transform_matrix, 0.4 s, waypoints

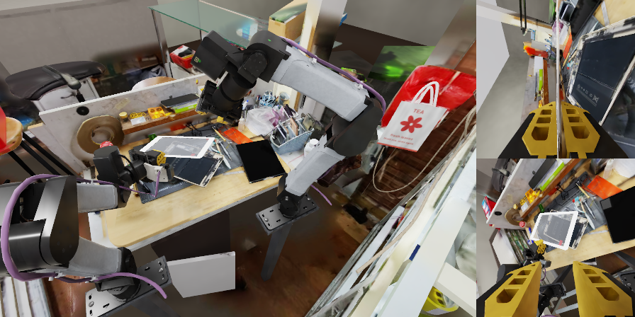R 209 -88 329, 58 20 -79, -38 -79 -48, 40. L 302 65 149, 53 -81 -25, -30 9 -95, 3. Camera -266 75 682, 61 -32 -73, -45 -89 1
right matrix: 0.722 -0.376 0.580 0.209 -0.574 -0.794 0.200 -0.088 0.386 -0.477 -0.789 0.329; gripper: 0.040
left matrix: -0.795 -0.302 0.526 0.302 -0.574 0.092 -0.814 0.065 0.197 -0.949 -0.247 0.149; gripper: 0.003

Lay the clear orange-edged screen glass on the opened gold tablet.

right matrix: 0.710 -0.411 0.572 0.210 -0.574 -0.809 0.131 -0.095 0.409 -0.421 -0.810 0.317
left matrix: -0.906 -0.224 0.359 0.294 -0.402 0.188 -0.896 0.068 0.133 -0.956 -0.260 0.122; gripper: 0.000
